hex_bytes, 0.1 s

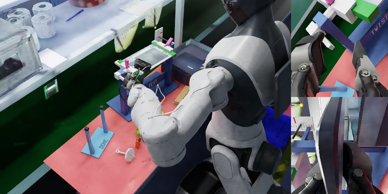R 324 988 1258, -68 2 73, 3 100 0, 9. L -61 816 958, -21 34 92, 88 48 2, 36. Camera 1140, 0 69 72, 100 0 0

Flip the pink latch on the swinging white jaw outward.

80180C84E806816816FFF80F7DD8108027E07CAB47
